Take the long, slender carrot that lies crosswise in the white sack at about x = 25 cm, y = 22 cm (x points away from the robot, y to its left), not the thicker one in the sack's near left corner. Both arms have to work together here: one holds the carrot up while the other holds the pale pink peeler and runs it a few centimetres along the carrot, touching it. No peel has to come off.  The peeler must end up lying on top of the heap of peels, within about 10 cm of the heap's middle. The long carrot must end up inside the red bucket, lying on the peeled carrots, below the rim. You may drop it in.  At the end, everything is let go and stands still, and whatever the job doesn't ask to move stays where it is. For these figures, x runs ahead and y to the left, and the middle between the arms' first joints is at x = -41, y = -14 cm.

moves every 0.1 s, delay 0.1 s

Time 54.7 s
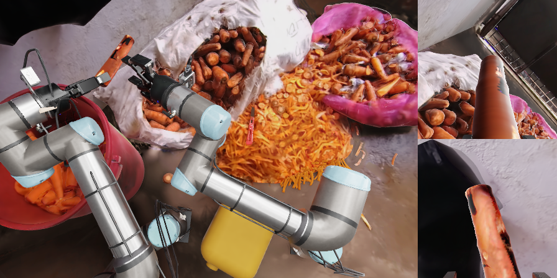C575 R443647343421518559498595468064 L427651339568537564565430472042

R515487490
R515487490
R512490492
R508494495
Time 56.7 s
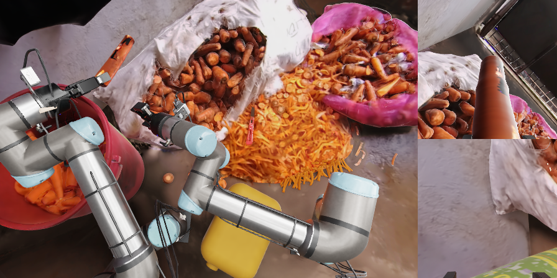C575 R439694323430557542538580454064 L427651339568537564565430472042

R515609450489492475500
R538661421484488462500
R535627436487490469500
R529596450490492476500
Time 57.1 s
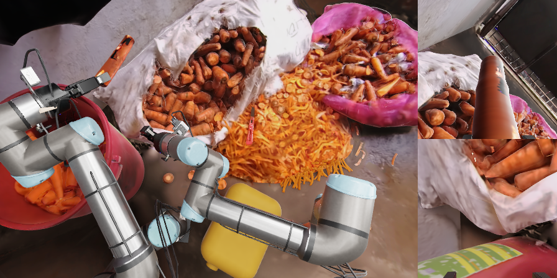C575 R443725309443577530559563450064 L427651339568537564565430472042

R553620432487490468500
R544592447490492475500
R573622425486490465500
R561594441489492473500
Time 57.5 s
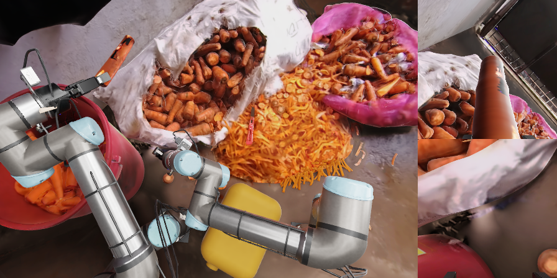C575 R453752294462591518576542450064 L427651339568537564565430472042

R581604431487491467500
R564575449491493476500
R572574447490493474500
R562558457492494478500
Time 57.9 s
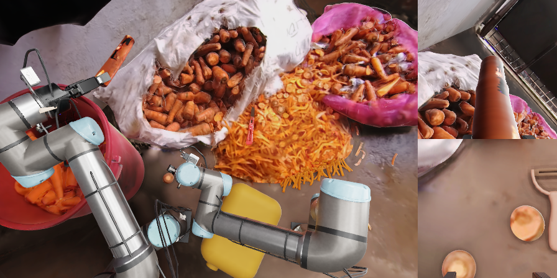C575 R470776279484599506587517453064 L427651339568537564565430472042

R546541468494496484500
R530526479496497490500
R517514489498499495500
R508507494
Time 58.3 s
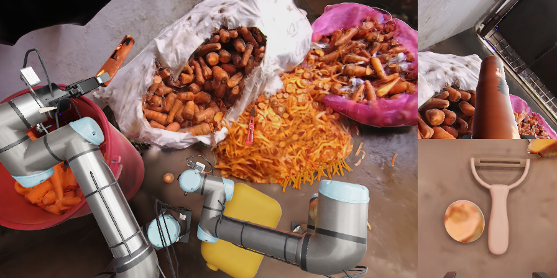C575 R482787270499600500590501455064 L427651339568537564565430472042

R504503497
R501501498
hold
hold
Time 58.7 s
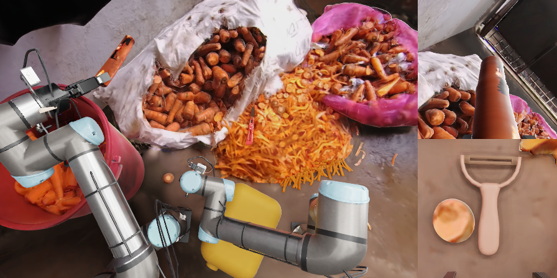C575 R483788269500600500590499456064 L427651339568537564565430472042

hold
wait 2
R499505502500500500470
R500511502500501500470
R500517503500501500470
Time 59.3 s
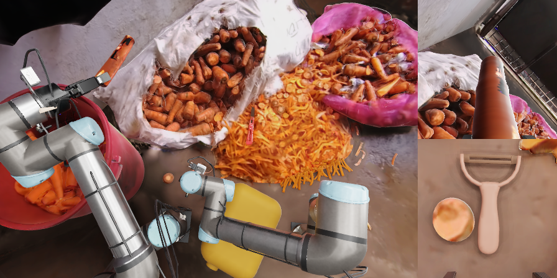C575 R483788269500600500590500456063 L427651339568537564565430472042

R501522504
R502524504500502499485
R502525504
R502525504
